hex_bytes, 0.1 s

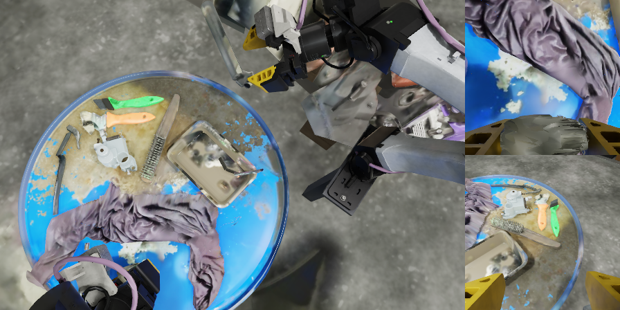R 55 528 302, -88 46 -9, -12 -3 99, 60. L -154 642 -63, 8 85 52, 81 -36 46, 48. Camera 742, 4 97 24, 100 -4 0

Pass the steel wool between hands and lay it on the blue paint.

8047F98047F07FD8075E677C7C18A08C27D8872874
